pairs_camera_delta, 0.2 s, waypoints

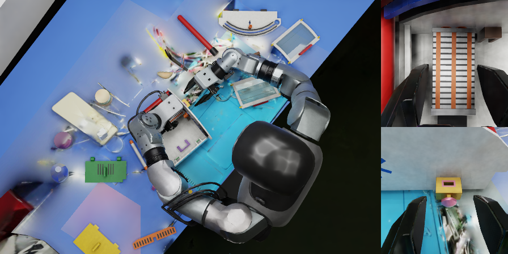R 4 -90 1196, -68 63 38, -63 -77 13, 44. L -59 -32 1198, 41 -17 90, 62 77 -14, 47. Camera 1206, 0 -18 -98

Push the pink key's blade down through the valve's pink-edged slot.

R: grip=+1 | L: position x=-7 y=+3 z=-6 rotation rx=+0.1 ry=-0.5 rz=-0.5 grip=+1
